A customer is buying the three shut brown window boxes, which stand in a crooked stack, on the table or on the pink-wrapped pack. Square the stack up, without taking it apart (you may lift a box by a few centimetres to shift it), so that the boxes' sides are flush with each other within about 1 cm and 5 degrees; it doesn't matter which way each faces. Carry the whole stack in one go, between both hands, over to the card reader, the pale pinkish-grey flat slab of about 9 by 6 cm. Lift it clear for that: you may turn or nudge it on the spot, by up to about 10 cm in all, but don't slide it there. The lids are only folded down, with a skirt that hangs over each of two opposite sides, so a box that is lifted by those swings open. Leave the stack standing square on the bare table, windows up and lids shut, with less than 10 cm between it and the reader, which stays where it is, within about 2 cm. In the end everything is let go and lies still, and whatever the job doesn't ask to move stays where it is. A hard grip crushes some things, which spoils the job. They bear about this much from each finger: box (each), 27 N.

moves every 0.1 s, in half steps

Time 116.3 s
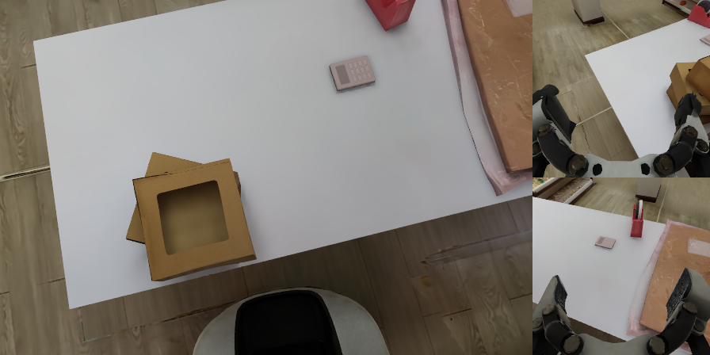C578 R607648297449525582585498553120e614664177 L391644263525526593597501474120e429669164

R486504498496498503495 L506504501499500496500
R472506496491496507495 L512508502497500492500
R446514493486494512487 L522514501496502485486e493486461
R431518489482492516489 L528518502494502483486e491480448
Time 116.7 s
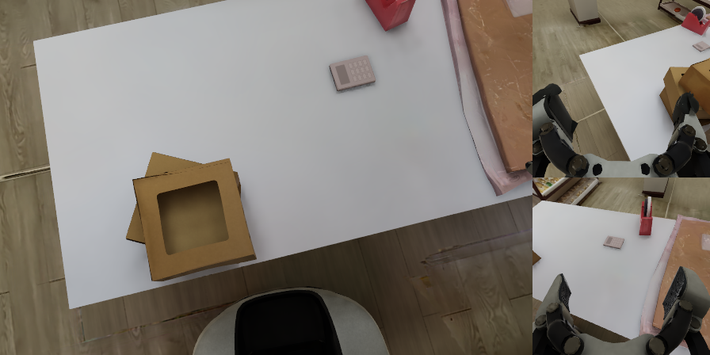C578 R601650296446527580584508554110e614663176 L394645264527525593596493474112e429668161

R439516490484492512493 L524522499492502487490
R441516490484492512487 L524520499492502485487
R433516489482490516489 L528518502494502483488e498488471
R431518489482490516493 L528520502494502483492e498486469
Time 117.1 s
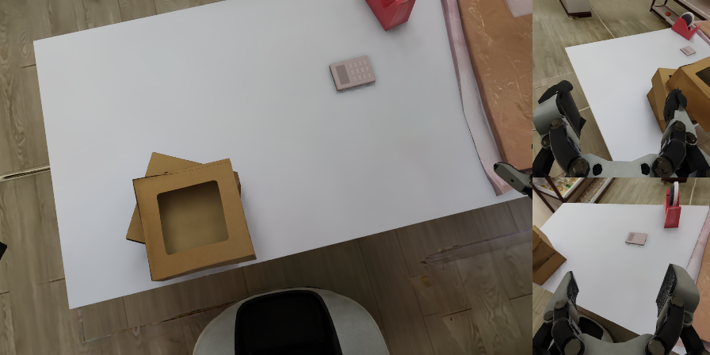C578 R588653295438530573579524557096e615662176 L399649264530525592595481474096e429666155

R431518489482490514487 L530522500492504483487
R425518488480490516488 L530520500492502481488
R429516489482490516492 L528520502492502483492
R429514489482490516487 L528520502494502481487
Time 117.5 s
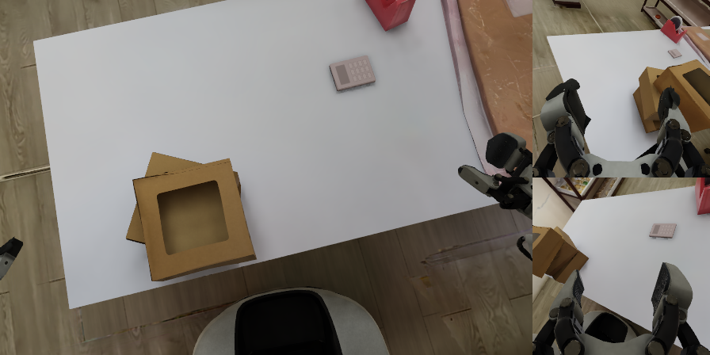C578 R575656293431532565572540557082e616662177 L404652265535525590591468473083e430665152

R427516490482490518488 L530520502494502481488
R429514489482490516492 L528520500492502481492e504494484
R431514489482492516487 L528520500492502481487e502492482
R427514488482490516488 L530522500492502481488
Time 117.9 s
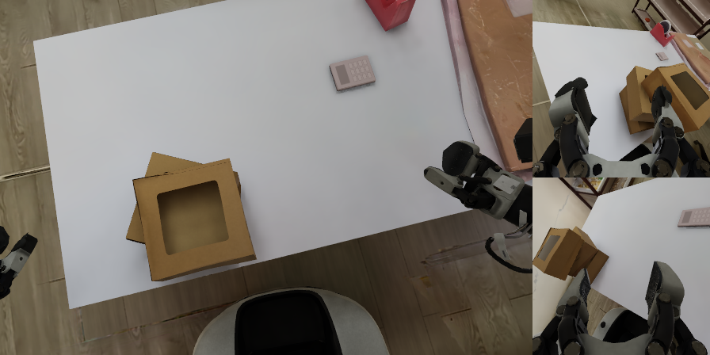C578 R561660291424531557563556554066e616663180 L409655265539524589586455474066e431665150

R429514489484490516492 L530520502494502483492
R431512491482490516487 L528518502494502481487
R429514491480492518488e499508524 L530518502494502481488
R433514491482492516492 L528520502494502481492
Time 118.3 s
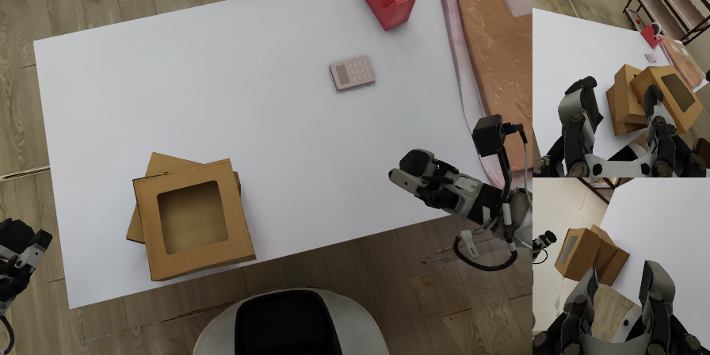C578 R547663289417529548553569549050e615665184 L415658265543522587579444475051e433665150

R431516489482490516487 L528522500492502481487
R429516491482490518488 L528522500492502481488e505496491
R433514491484492518493 L528520502492502481492
R431514491482492518487 L528522502492502481487
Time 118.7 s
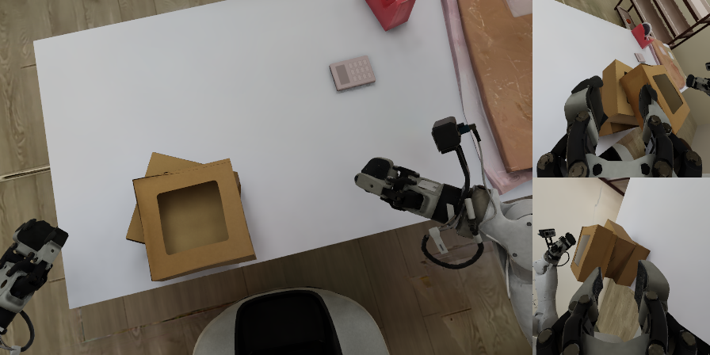C578 R534666287411525539541581542037e612668188 L420662266547520586570433477038e435665149

R429514491480492518488 L528522502492502481488
R431512491482492516492 L526520499494502481492
R431512491482492518487 L528520500494502481487
R429514491481490520488 L528522500493502479488
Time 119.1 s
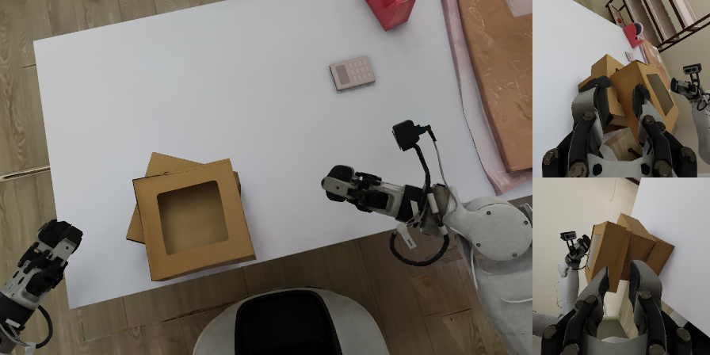C578 R520669285407519531529590533020e606672192 L426665266551516584561423478021e437666148

R433514491482492518492 L528522502492502481492
R440512492484492514491 L524520501494500483490
R450508494486494512492 L520514501496500487491
R460508495489496509495 L516512500495500489495
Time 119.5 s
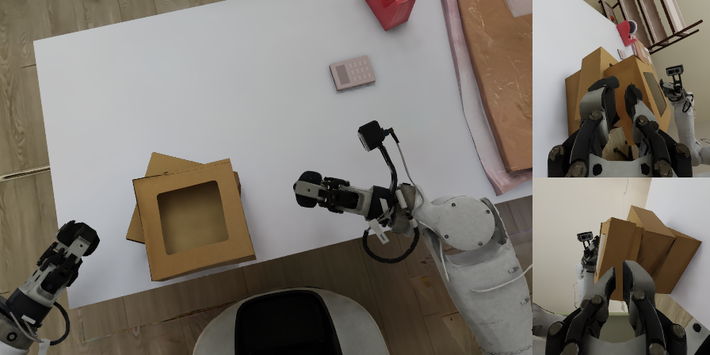C578 R509672284404513525519595524007e600675195 L430668266553514584552417481007e440666148

R468506496491496507500 L512510500495502489500
R474504497493496507500 L510510499497500492500
R480502497495498505500 L508508501
R484502496496498503500 L508506501499500496500e497496496
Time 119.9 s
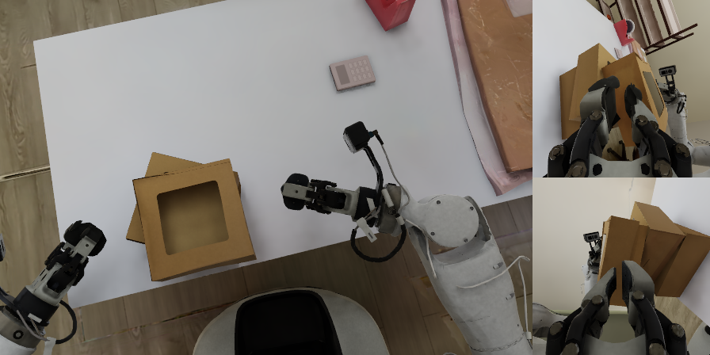C578 R505673283403510523515597520006e596676196 L432669267554513583548414482007e441667148

R484502498 L506504499e495496495
R484502498496498503500 L506506499497502496500
R484502498495498505500 L504506499
R486504498496498503500 L506508501499500496500
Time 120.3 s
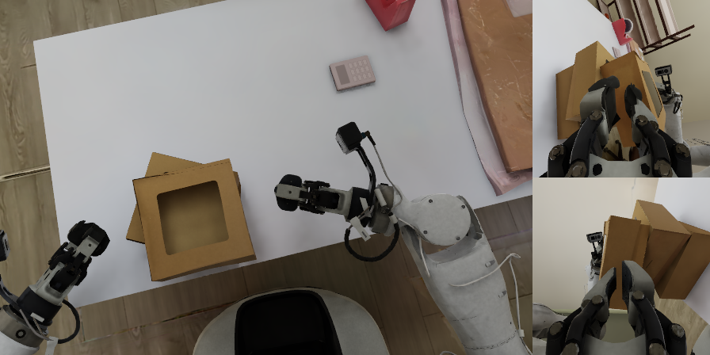C578 R502674283403509522513598518006e595677197 L433670266555512583546413483007e441666148

R490502499 L504506501
R494500499 L502504500
hold
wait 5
R484500496 L516502502495498491500
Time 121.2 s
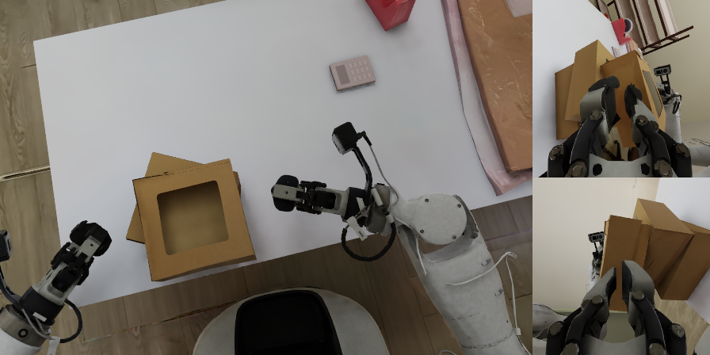C578 R501674282403508521512598517006e594677197 L433671267554512583544412484007e442666148

R471502492 L529506506488498484500
R453502488500498502500 L547510508483496476500
R445502487 L555510511482494471500
R451500490 L551508509487496478500
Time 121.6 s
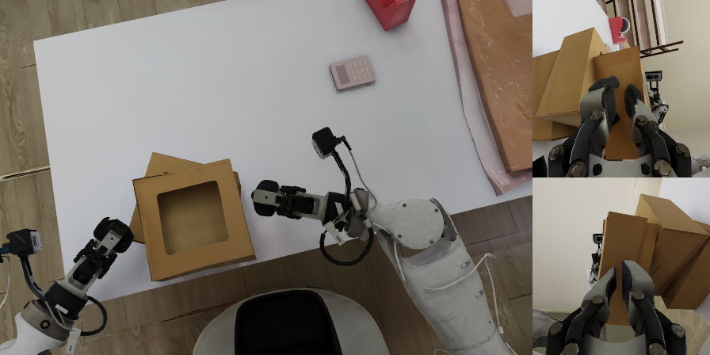C578 R492674280403508521512598517006e590678198 L442673269553512584529404495007e447667147

R461500491 L539504507492498487500
R474498495 L528500506497500494500
R480498495 L522496503
R487494494500504500500 L513494512500508500500
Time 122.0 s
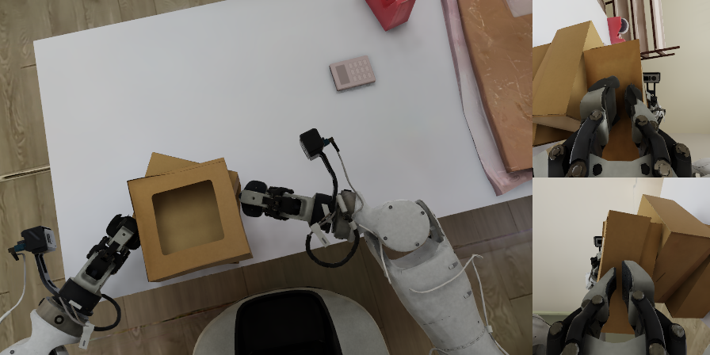C578 R488674281403508523513598517006e587679197 L445673270553512584525403498007e448667148

R487492490500510502500 L510492519500518500500
R484492486500518502500 L504492531500528500500
R482496484500524502500 L501496536500532500500
R479494479499524504500 L501496540500534500500
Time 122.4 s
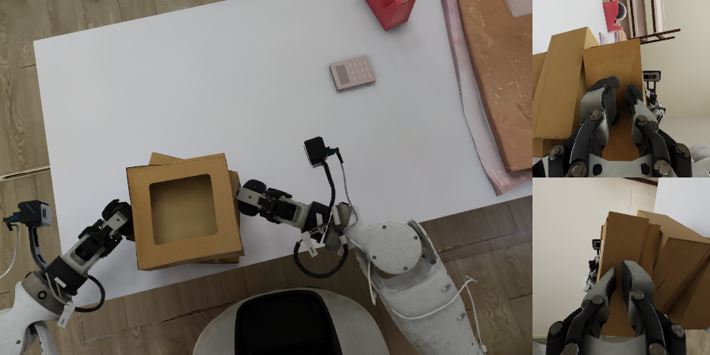C578 R487674282408509539516597516006e584678190 L443673276565513575525403495007e436669159

R479494479498524504500 L503496541500534498500
R477494479498526504500 L503496541502534498500e411486579
R475494479499526504500 L505498541502536500500e407474581
R473496478498524504500 L508504535498534502500
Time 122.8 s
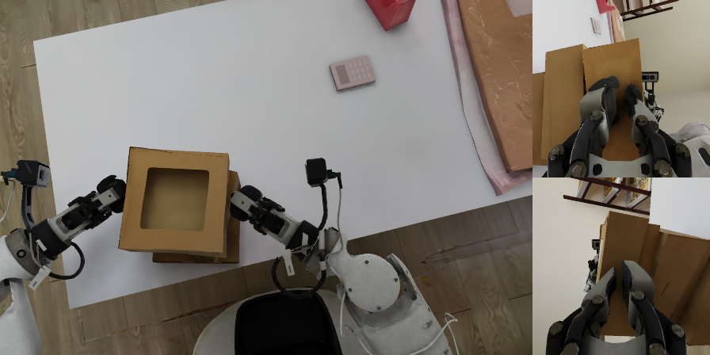C578 R485674281419509558519597512006e579677179 L441672285580511559522403489007e421667174

R474496481498522504500 L510504532498532502500
R486498480498510504500 L504504519500522500500e453472548
R499498480 L497504508500512500500e455470518
R520504482498498504500 L481514504498504504500
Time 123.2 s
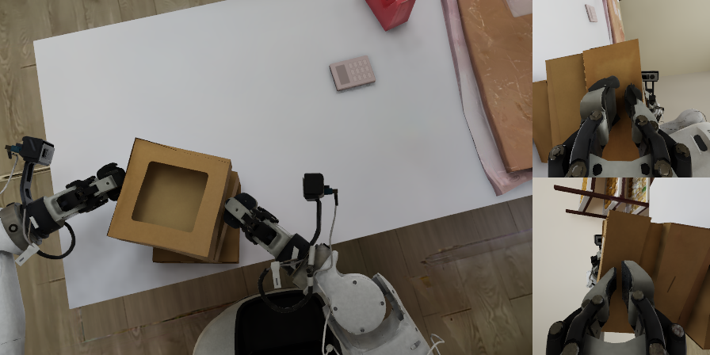C578 R484674278423508563518598509005e576675173 L440673289586512549521403486007e412662183

R538510485494500503500 L464514510
R533532492479500503500 L471522508499496510500
R519544496469500506500 L485534504498494516500e466474485
R512550500465500508500 L496540499497496520500e462472479
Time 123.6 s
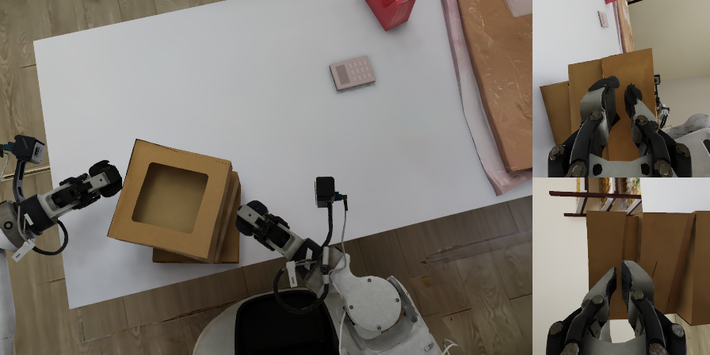C578 R488680276422515560514599494005e578674170 L436678291583518552528405487007e408660183

R510548501467500508500 L499546494495498520500
R508532503479502505500 L503526494496498512500
R506526503483502504500e482498496 L501520496499498510500
R506526501481500506500 L498520498499498510500
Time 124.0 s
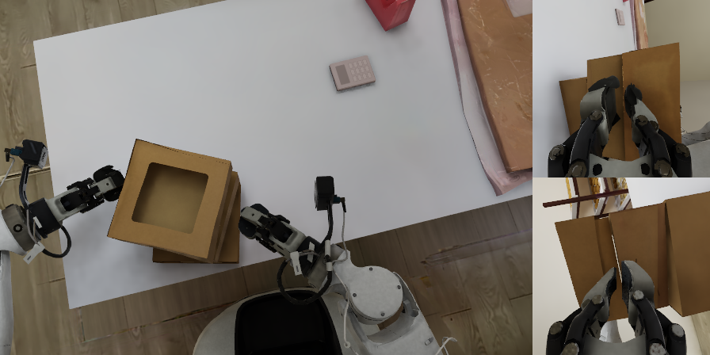C578 R489687276421521557509597478005e575674169 L436684290580526553537408490007e406658181

R506528501481500506500 L500520498499498508500e487488492
R506522503484502502500 L500516498499498508500e487488492
R504512502490502501500 L501512496499500506500
R504508502494500503500 L500510498499500504500
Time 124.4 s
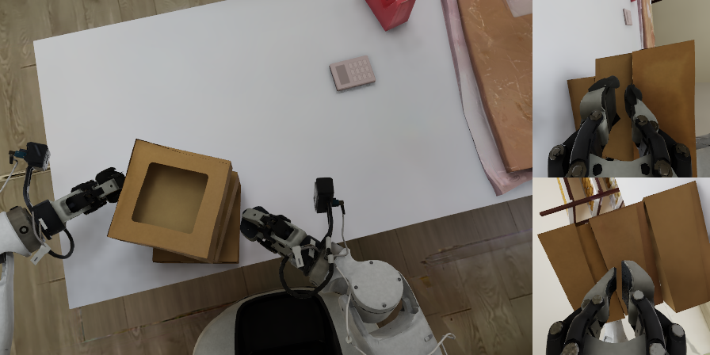C578 R489691275420525555507594468005e573674169 L436686290578530554541409491007e405657180

R504512502492500503500 L498512500499500506500
R506516503490502503500 L498512498499500506500
R504512502492502503500 L498510498499498506500
R504512501492500501500 L500510498
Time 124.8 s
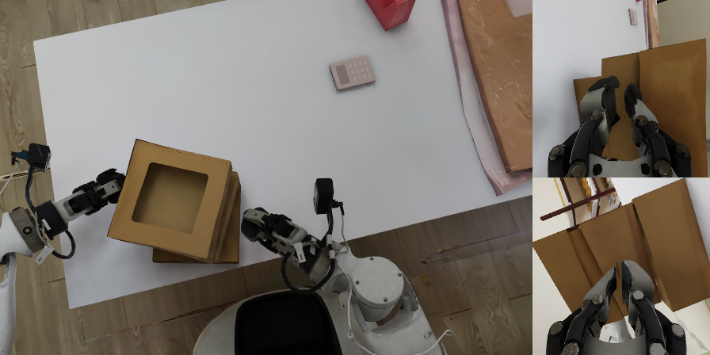C578 R490693275420527554506592462005e572674169 L435689290577532555544411491007e405657180

R504508501 L500506498
R503502504
R504500502
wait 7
R492502503 L502476498
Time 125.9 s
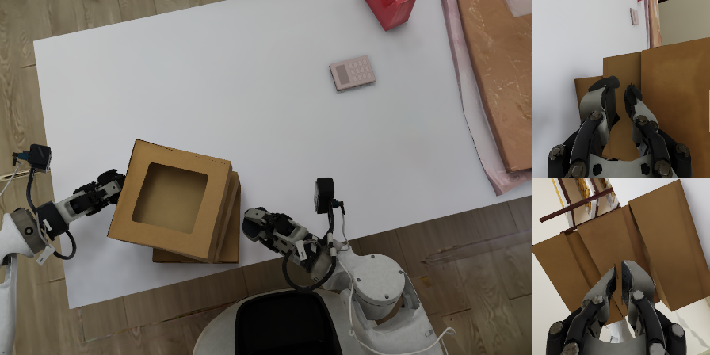C578 R490694276420528553506592461005e572674170 L436689290577533555544411492007e404656179

R483502508500498500500 L506452497500498500500
R474504511500496500500 L511430495502496500500
R470502510500494500500 L513426494502496500500
R477502507 L509446495
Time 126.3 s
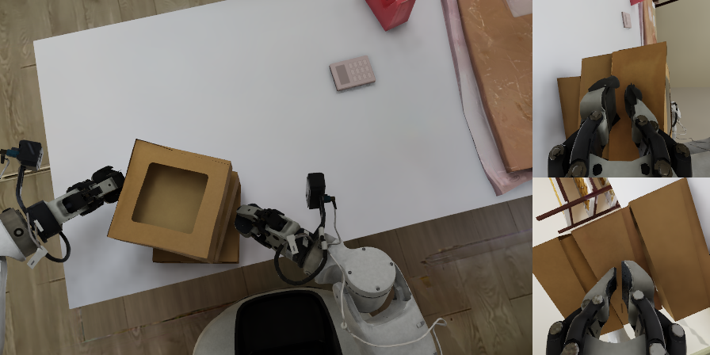C578 R486695278419528551507592460005e570675173 L438677289575533557545411493007e402654175

R481500506 L513470496
R481500504 L517484496
R486500502 L519488496
R492500501 L514492498
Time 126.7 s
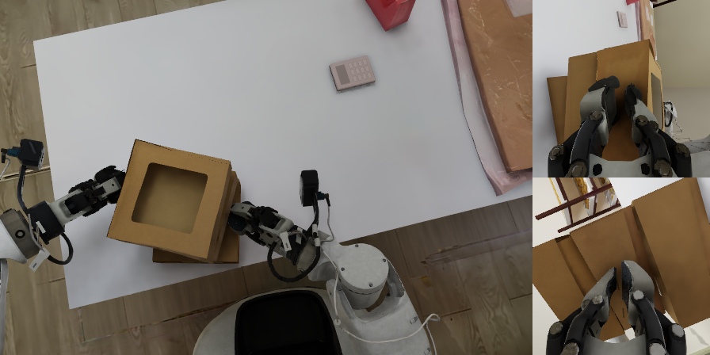C578 R484695278419528551507592461005e569676175 L441674288575533557545411493007e402654174

R496500499 L508498499
L504498499
R500500498 L492506503
R504500497 L481514506
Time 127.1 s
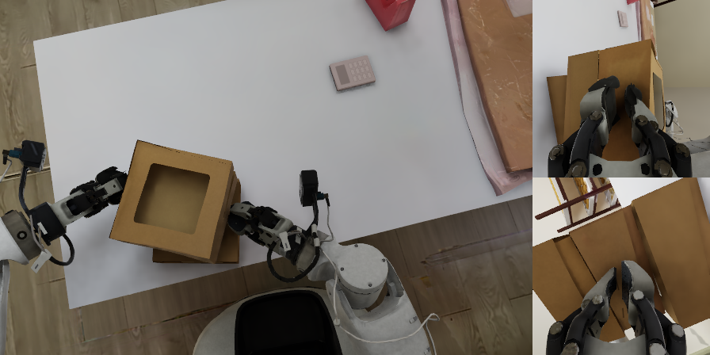C578 R484695278419528551507592461005e569676175 L440675288575533557545411493007e402654174

R506500497 L483532506
R506500499 L494542503
R506502499 L500542502
R506502499 L500532502
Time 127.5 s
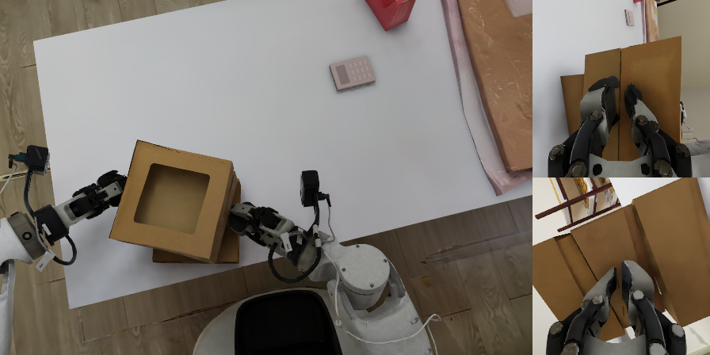C578 R484695278418528551507592461005e569676175 L438683288575534557545411493007e404655175

R506502499 L499524504
R504502501 L499520504
R504502501 L499516504
L502512502e512512500
